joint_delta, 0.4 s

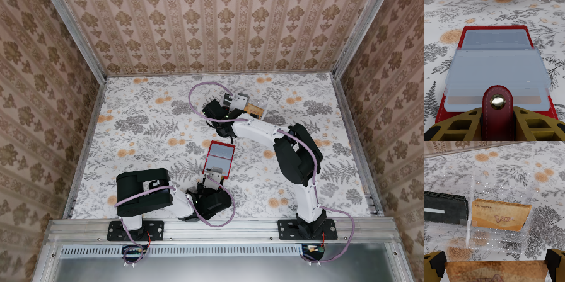R joints 43 117 88 -37 53 53, 419 -96 123, 72 -43 -55, -43 -89 13, 84. L joints -78 106 30 29 -56 -39, 200 19 18, 89 -20 -42, -24 -97 -4, 21. Camera -166 -1 954, 49 3 -87, 0 -100 -3

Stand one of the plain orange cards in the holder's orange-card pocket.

R483458356913653292494 L500500500500500500479
